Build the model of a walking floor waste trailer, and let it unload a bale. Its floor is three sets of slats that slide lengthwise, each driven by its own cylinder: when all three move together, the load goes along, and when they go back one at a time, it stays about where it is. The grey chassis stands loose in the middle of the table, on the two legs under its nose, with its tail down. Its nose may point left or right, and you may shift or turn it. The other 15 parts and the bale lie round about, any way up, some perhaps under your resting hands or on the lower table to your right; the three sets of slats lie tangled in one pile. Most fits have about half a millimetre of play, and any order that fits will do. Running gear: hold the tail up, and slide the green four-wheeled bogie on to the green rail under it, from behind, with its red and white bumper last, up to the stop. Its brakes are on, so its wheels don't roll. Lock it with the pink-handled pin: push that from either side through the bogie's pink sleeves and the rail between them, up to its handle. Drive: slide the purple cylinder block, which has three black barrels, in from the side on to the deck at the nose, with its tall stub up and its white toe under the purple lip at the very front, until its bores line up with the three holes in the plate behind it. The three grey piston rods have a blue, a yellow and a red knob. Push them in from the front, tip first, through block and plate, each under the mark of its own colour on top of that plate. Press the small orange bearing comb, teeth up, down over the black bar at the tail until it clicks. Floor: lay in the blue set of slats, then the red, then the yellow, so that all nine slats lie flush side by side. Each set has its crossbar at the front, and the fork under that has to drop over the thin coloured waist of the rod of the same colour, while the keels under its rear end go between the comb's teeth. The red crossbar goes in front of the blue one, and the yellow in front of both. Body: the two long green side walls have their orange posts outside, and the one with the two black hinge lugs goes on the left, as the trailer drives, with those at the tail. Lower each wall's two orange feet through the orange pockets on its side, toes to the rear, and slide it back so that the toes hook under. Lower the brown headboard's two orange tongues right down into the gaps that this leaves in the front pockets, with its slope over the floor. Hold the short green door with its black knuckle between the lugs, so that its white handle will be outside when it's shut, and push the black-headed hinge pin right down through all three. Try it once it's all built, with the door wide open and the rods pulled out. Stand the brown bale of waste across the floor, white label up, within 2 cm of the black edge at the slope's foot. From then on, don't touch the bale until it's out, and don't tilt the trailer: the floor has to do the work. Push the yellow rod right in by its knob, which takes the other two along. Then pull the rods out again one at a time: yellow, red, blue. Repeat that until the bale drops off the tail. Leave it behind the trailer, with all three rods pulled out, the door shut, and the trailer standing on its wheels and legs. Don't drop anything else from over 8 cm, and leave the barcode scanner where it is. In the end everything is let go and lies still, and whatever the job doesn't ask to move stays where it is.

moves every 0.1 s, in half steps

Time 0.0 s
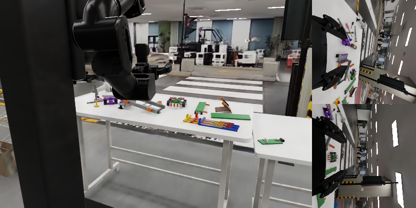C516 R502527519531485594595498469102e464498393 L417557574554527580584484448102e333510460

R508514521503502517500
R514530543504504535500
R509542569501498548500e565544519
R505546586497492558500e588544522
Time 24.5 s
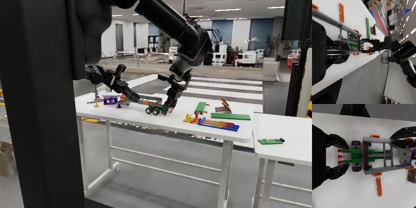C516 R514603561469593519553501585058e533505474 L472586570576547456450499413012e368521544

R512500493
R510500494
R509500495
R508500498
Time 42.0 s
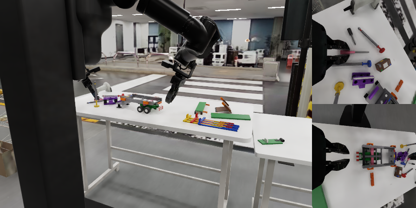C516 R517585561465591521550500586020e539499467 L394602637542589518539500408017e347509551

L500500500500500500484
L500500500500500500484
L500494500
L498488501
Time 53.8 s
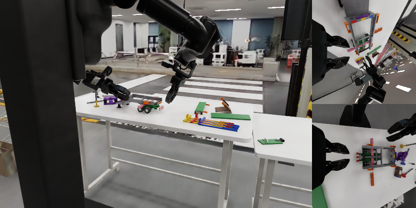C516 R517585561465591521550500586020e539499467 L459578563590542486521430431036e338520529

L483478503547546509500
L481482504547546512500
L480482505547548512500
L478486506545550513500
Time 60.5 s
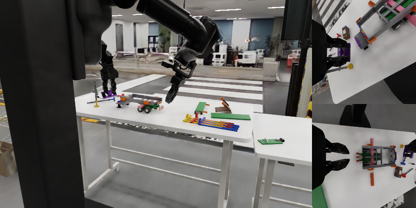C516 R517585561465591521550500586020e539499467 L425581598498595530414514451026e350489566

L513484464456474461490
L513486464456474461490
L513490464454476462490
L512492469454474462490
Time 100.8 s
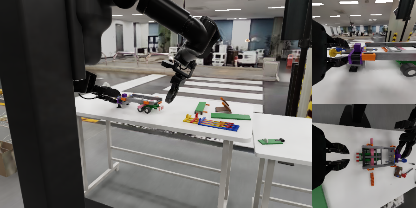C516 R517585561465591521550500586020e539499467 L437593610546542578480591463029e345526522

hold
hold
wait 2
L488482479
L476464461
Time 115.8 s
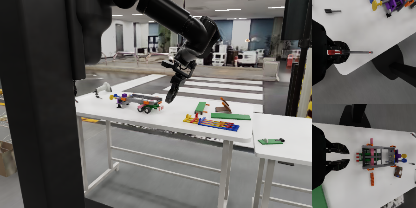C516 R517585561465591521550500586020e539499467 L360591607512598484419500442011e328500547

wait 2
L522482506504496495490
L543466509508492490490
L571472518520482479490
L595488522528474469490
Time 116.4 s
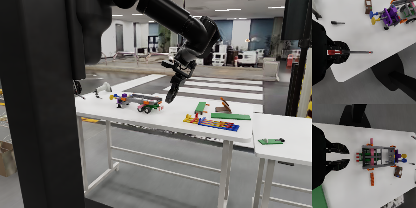C516 R517585561465591521550500586020e539499467 L371587611524597496426515434011e324500542

L604504515529472466490
L607508515530472468490
L606514509528474469490
L605514505526476470490
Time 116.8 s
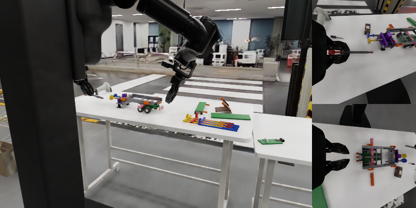C516 R517585561465591521550500586020e539499467 L392589615544587523448545428011e322506532

L590516498521480476490
L581514491516486481490
L562512486508492490490
L551514481
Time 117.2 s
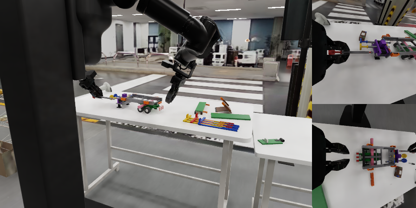C516 R517585561465591521550500586020e539499467 L407592613550579535460557428011e326514525

L527506491
L511500498
L499496503
L499496503
L499498503
L498498504
hold
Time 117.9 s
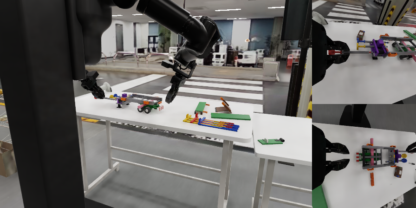C516 R517585561465591521550500586020e539499467 L409593612550579535460557428011e328515525

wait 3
L503500498
L507502496
L509502492
L513502490
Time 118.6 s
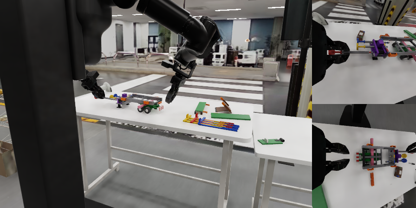C516 R517585561465591521550500586020e539499467 L410593612550579535460557429011e328516525

L513500490
L513502490
L514502489
L514502489
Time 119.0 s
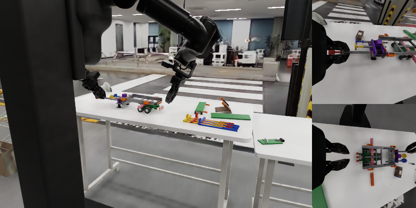C516 R517585561465591521550500586020e539499467 L412593611550579535460557429011e329516524

L514500489
L513502490
L514502489
L514502489
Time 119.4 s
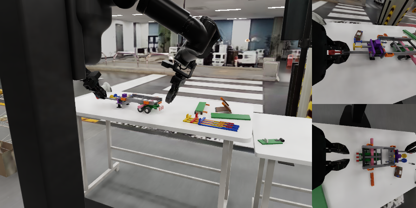C516 R517585561465591521550500586020e539499467 L413593610549579536459557429011e329517524

L516502488
L518502487
L511500491
L506500494
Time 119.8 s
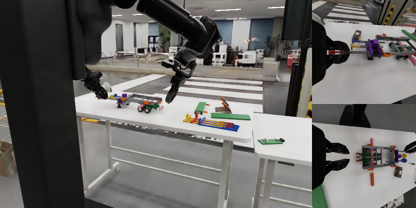C516 R517585561465591521550500586020e539499467 L415593609550579535460557429011e330518524

L502502496
L502502496
L502502496
L502502496
L502502496
L502500496
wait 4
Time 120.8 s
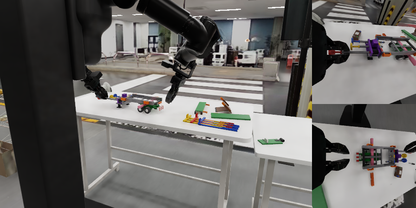C516 R517585561465591521550500586020e539499467 L416593609550579535460557429011e330518523

L507500496
L511500496
L511500496
L510498497
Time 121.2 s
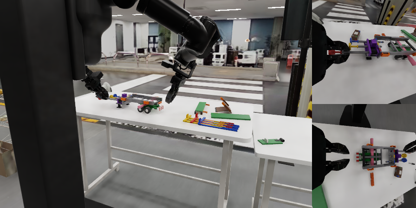C516 R517585561465591521550500586020e539499467 L417593608550579535460557428011e331518523

L513498495
L514498492
L511498496500498500490
L511498496
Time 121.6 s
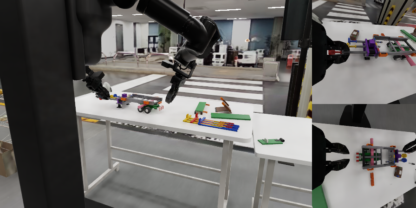C516 R517585561465591521550500586020e539499467 L420593606549579535460557428011e332519523

L511498496
L508498498
L508498498
L510498497
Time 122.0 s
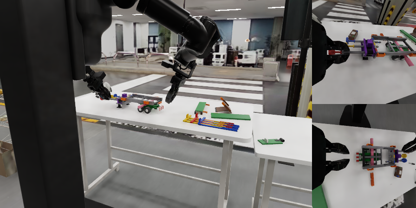C516 R517585561465591521550500586020e539499467 L421593605549579535460557428011e333520522

L510498497
L511498498
L511498498
L511498498
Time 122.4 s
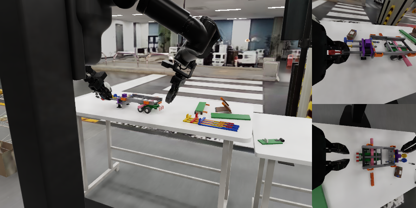C516 R517585561465591521550500586020e539499467 L424593604550579535460557428011e334521522

L512498497
L511498496
L508498498
L506498499
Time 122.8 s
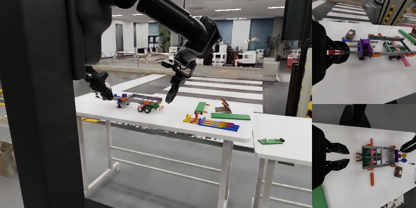C516 R517585561465591521550500586020e539499467 L426593603550579535460557428011e335521521

L506498499
L509498499
L509498499
L507498500
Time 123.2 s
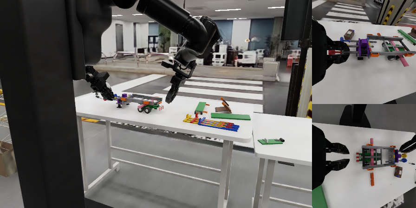C516 R517585561465591521550500586020e539499467 L427593602550579535460557428011e336522521

L506498499
L508498498503498501490
L508498498
L510498497
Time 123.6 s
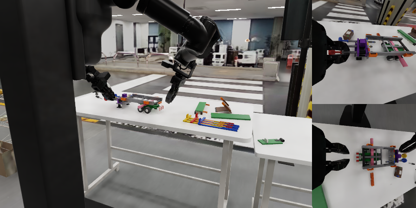C516 R517585561465591521550500586020e539499467 L429593601549579536461557428011e336523520

L506498499
L507498496
L510498497
L513498495
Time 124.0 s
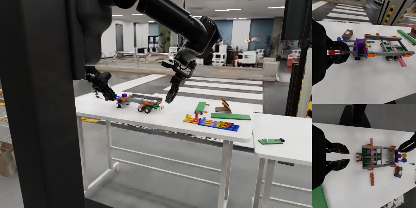C516 R517585561465591521550500586020e539499467 L430593600549579536461557428011e337523520

L513500495
L511498496
L510498497
L508498498
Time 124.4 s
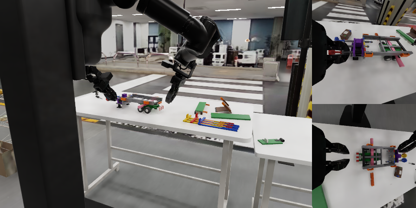C516 R517585561465591521550500586020e539499467 L433593599549579536461557428011e338524519

L504500500
hold
hold
hold
L501498502500498500521
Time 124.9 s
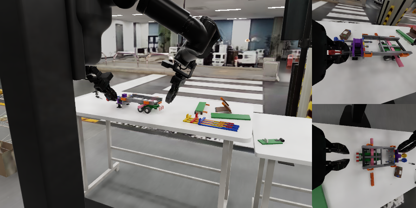C516 R517585561465591521550500586020e539499467 L433593599549579536461557428011e339524519

L501498502500498500521
L499498503500500500519
L498500501501500502508
hold
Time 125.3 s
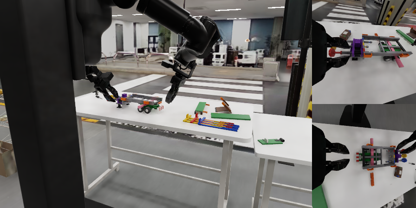C516 R517585561465591521550500586020e539499467 L433592599549579537461557428030e339524519

hold
hold
hold
L489474493
L476448484
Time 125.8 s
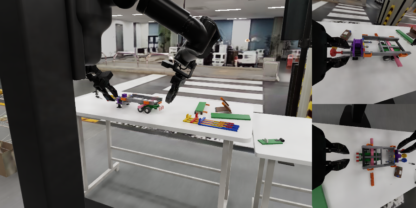C516 R517585561465591521550500586020e539499467 L432589598548580537461557428031e337523520

L474438499505516509500
L480444514510532517500
L489456537518546526500
L498472536518554531500
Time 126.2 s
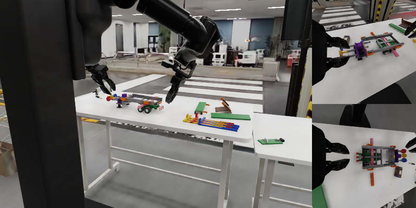C516 R517585561465591521550500586020e539499467 L429580600546584531436555446031e332516529

L497484541518554534500
L497486546520554533500
L498488548520554533493
L497490549521554534493
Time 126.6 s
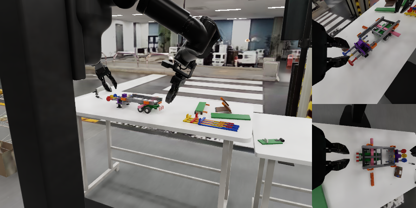C516 R517585561465591521550500586020e539499467 L429577608536589526410541484028e336509544

L498494548521554534492
L502496546518554534495
L501502544517552532495
L501502544518550531500
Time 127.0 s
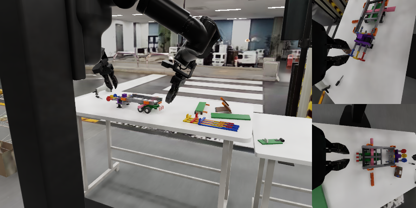C516 R517585561465591521550500586020e539499467 L429577616525593527405518525021e346502556

L498512536515546528500
L501516529513540525500
L499528522508524516500
L501536513502514508500
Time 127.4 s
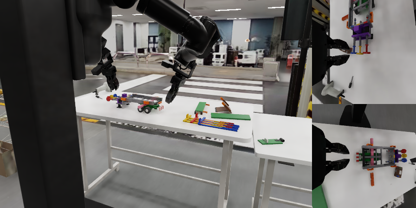C516 R517585561465591521550500586020e539499467 L429581621518594529412502548020e355498563

L496528505500506504500
L497510502
hold
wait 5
L499508498
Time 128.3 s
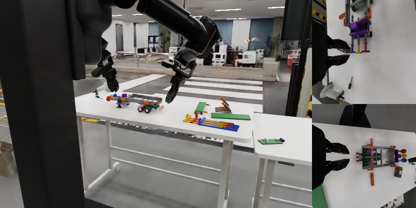C516 R517585561465591521550500586020e539499467 L429584622517594529413501549020e356498563

L499516498501498502500
L501526497
L501532495
L512522488
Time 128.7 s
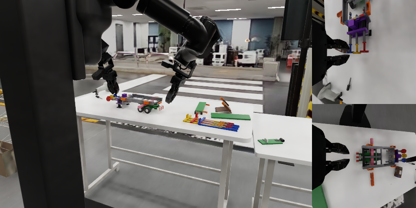C516 R517585561465591521550500586020e539499467 L429588622516594530412500548020e358500562

L525508483
L536502478
L539502476
L539502476
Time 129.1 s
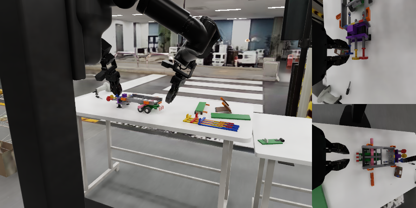C516 R517585561465591521550500586020e539499467 L435589618515594530412499548020e361501562

L538500477
L526500485
L520500486
L509488492
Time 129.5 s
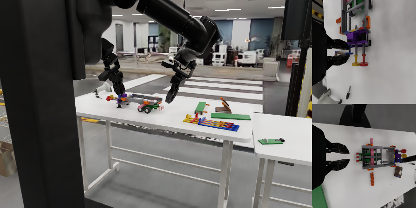C516 R517585561465591521550500586020e539499467 L440588616516594530412499548020e364502562

L501476497
L493472504
L491474508
L493484504
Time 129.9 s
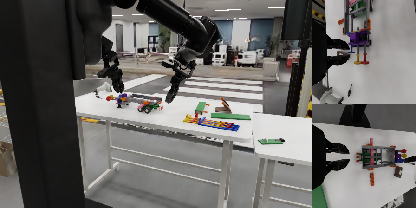C516 R517585561465591521550500586020e539499467 L439584616516594529412500548020e362501562

L498492501
hold
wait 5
R508474498
R514446496
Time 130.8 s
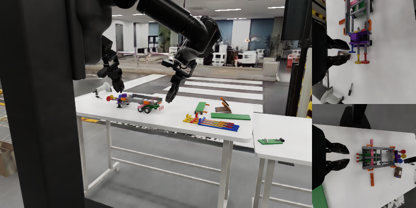C516 R518583560464591520550501586020e540498467 L439583616516594529412500548020e362501562

R515412505501504497500
R507396512502506499500
R496386521504514500500
R497386523504522500500
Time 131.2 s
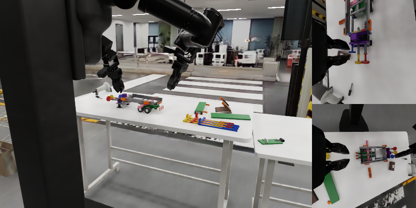C516 R519563561467592523558501582020e543492466 L439583616516594529412500548020e362501562

R488384531504526500500
R488386535504530500500
R476388545507538500500
R471392550507546500500
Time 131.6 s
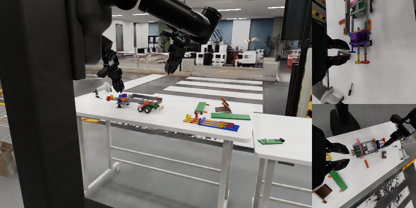C516 R517542568475591532577499564020e544489472 L439583616516594529412500548020e362501562

R461404556509550504509
R474448541505530501509
R479446547503548501507e509414565
R466454564504566500509e489444579
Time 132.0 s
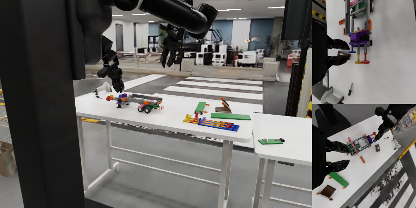C516 R513535576481590540588498548028e543485482 L439583616516594529412500548020e362501562

R451464581505582501507e478460581
R441492592504596502510e466490579
R441520600502612503507e451520581
R453562593498618504507e436548576
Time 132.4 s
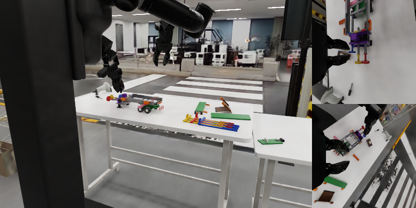C516 R504535589489585552597496526037e539485489 L439583616516594529412500548020e362501562

R466604579491620505500e423570570
R479644555484608505500e415584560
R482670532481586504500e412586548
R474658515487546505500
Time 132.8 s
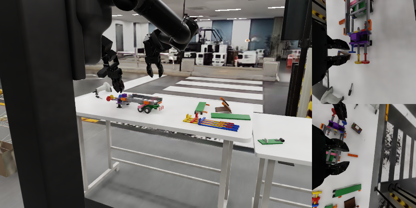C516 R499558601516587547595499469040e525497499 L439583616516594529412500548020e362501562

R492618526498528501500
R495608526500522500500
R492610521498516501500
R499598517498510501500
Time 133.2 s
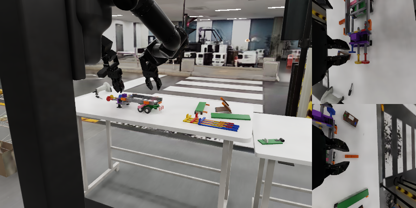C516 R498578607522587545590500456040e515504503 L439583616516594529412500548020e362501562

R504586514
R505566513
R506554510
R507528508
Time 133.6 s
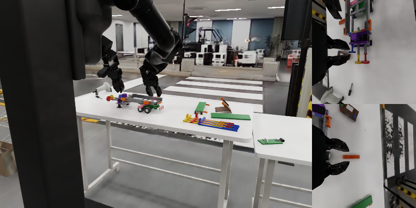C516 R498591610522587544589500455040e508506507 L439583616516594529412500548020e362501562

R504510502
hold
hold
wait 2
R502520503
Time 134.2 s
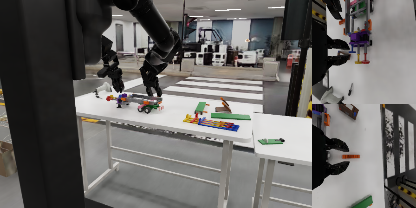C516 R499592610522587544589500455040e507505507 L439583616516594529412500548020e362501562

R503540505
R506548506
R511544510
R511530510
